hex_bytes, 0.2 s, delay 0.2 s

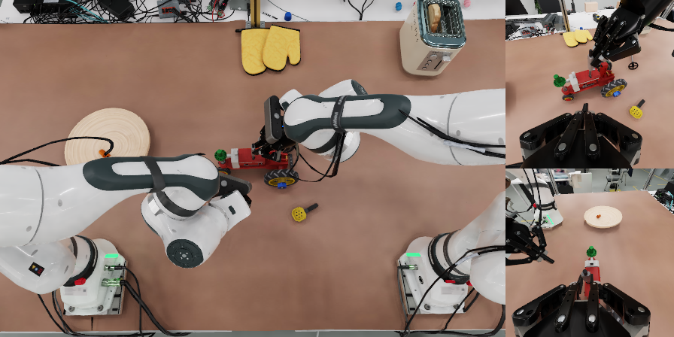R 2 846 385, -65 76 -2, -4 0 100, 20. L -58 871 270, 22 76 61, 94 -1 -33, 0. Camera 1045, -1 93 36, 100 1 0

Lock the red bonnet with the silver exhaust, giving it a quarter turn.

7F07FA815800800800FFF800800800800800800FFD
